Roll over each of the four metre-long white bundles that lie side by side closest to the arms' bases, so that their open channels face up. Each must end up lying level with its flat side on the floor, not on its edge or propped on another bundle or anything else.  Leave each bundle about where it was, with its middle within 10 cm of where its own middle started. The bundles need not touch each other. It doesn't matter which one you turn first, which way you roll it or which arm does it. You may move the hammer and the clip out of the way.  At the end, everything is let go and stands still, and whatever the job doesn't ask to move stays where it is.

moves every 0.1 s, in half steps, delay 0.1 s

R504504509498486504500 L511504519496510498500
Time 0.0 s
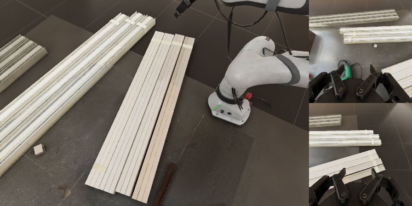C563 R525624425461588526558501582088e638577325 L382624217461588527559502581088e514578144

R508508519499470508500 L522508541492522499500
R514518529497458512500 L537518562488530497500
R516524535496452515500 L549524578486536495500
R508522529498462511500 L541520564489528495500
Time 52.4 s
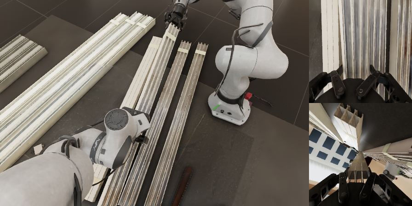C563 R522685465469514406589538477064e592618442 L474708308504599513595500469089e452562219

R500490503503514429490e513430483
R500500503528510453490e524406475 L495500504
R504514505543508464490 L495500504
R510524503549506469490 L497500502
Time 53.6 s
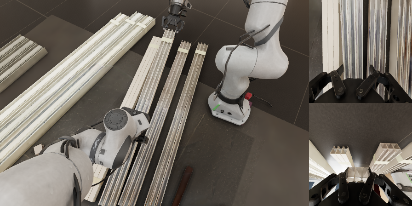C563 R521699470477571433595502469064e591586430 L474708308505599513595500469089e452562218

R523520494530502483490
R520516493528502485490 L497500502
R518512494528502485490 L496500501
R518512494528502485490 L497500502
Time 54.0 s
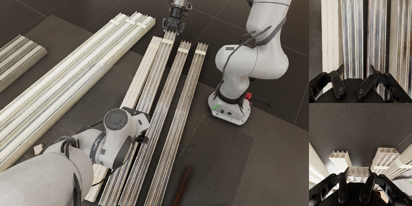C563 R522703470480580444595503469064e591581425 L474708308505599513595500469089e452562218

R516512496530502483490
R515508494524502485490
R514502492518502487490
R511498492512502489490
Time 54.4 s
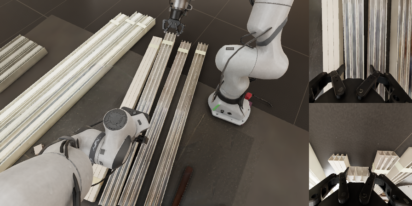C563 R523705471482587453595503469064e590576422 L474708308505599513595500469089e452562218

R510496490507500490490
R509498491506500491490
R509498491504500492490
R507498493503500493490
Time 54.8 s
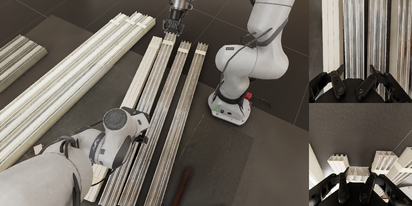C563 R523705471484588456595502469064e590575420 L474707308505599513595500469089e452562218

R506496491
R504498492
R503500493
R500502493
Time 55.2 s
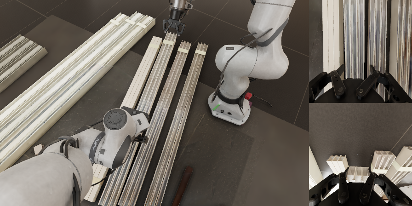C563 R524704471486589457595499469064e590574420 L474707309505599513595500469089e452562218

R498502494
R496502495
R496500495
hold
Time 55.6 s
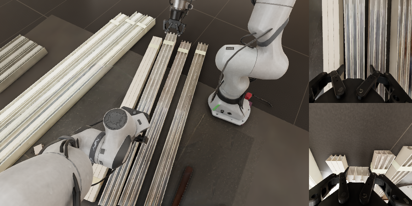C563 R524705470486589457595499468064e590574419 L474707308505599513595500469089e452562218

hold
R499512498
R499522498
R499534498
R497544500
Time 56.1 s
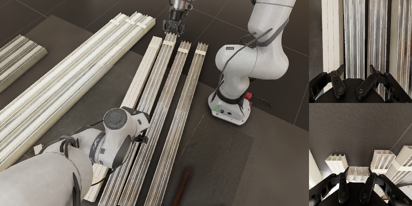C563 R524705470486589457595499469064e590574420 L474708308505599513595500469089e452563219

R498550504
R499554506
R499554508
R497552510
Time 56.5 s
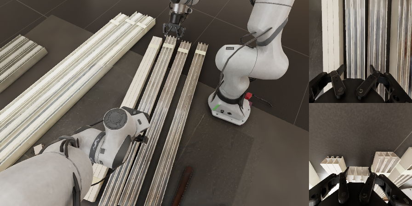C563 R524710469486589456595500469064e591577422 L474708308505599513595500469089e452563219

R495548511
R495546511
R494536512
R494526512e500520517
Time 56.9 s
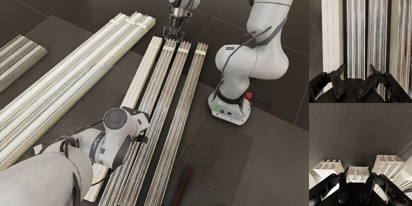C563 R525716468485588455595500469064e591579425 L474708308505599513595500469089e452563219

R493518515503500498516e501516514
R493512515503500498516
R494506516503500500516
R496502518503502500511
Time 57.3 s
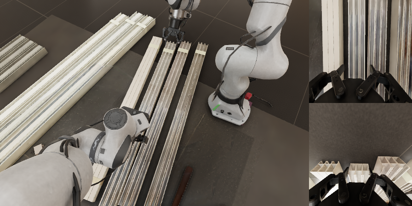C563 R524717468487589456595499470073e591580425 L474708308505599513595500469089e452563219

R507486530
R512470538
R512448538491504501500 L481500494
R509434536484502504500 L463500490
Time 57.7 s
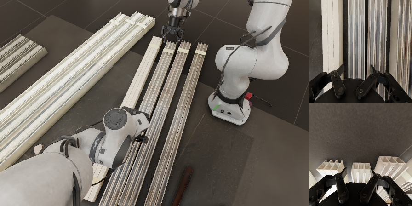C563 R523714470486589457595500470080e591580425 L474708308505599513595499469089e451563219

R483446534476504508508 L433500482
R456468534471504511508 L408500475
R436490534471504514506 L401500468
R420514536469504515500 L405498465
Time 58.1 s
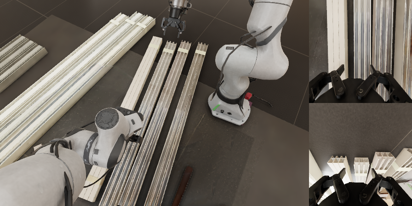C563 R523704474486585449595498470088e592582426 L466708308505599512595499469089e449563218

R415528536471504514500e473624576 L418494465
R420534536474504512500e470624568 L432490468
R430534533477506509500 L445488471
R445532533480506507500 L454488474
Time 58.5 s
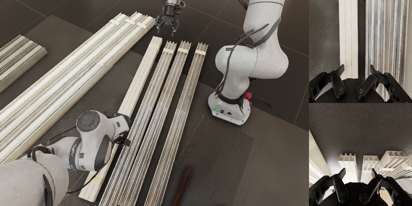C563 R513704476482577439596500472088e589593434 L453709305505599511595498469089e445562216

R455528530484506504500 L464490477
R463524527485506503500 L470490479
R466522525487506502500 L476490480
R468522521487506502500 L477490482
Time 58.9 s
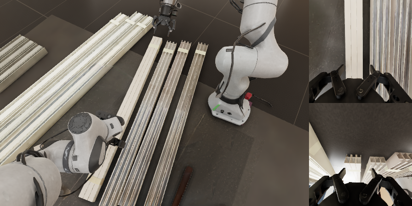C563 R507706478480572434596501472088e586602438 L448709303505599511595498469089e444562214

R467522519487506502500 L477490482
R467522516487506502500 L474490482
R469520515488506501500 L477492482
R475518513491506501500 L483492483504498502500
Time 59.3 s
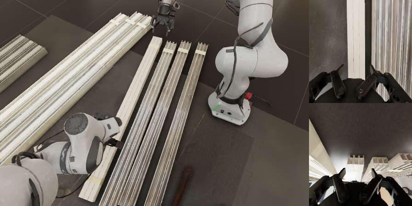C563 R505706480479569431596501472088e583608440 L446709303506599511595498469089e443562214

R479516512493506500500 L489492485504498502500
R483516510494506499500 L493490487
R486514508494506499500 L493490487
R486514508494506499500 L493490487
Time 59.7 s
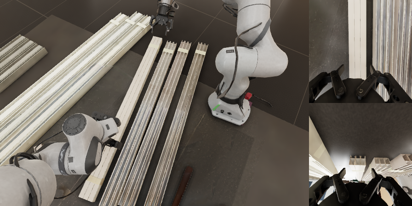C563 R504707480479568430596501472088e582611440 L445709302506599511595498469089e443561213

R487514507494506499500 L493492487
R489514505497504500500 L494494492
R494512505 L496496495
R498508504
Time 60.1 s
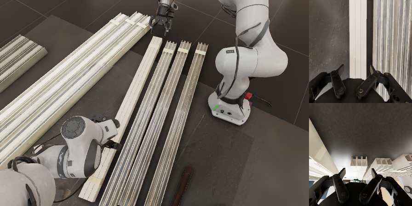C563 R502708481478567429595500470088e581613441 L444708301505599512595499469089e444560212

hold
L502502503
R503496500 L502502503
R503496498 L502502503
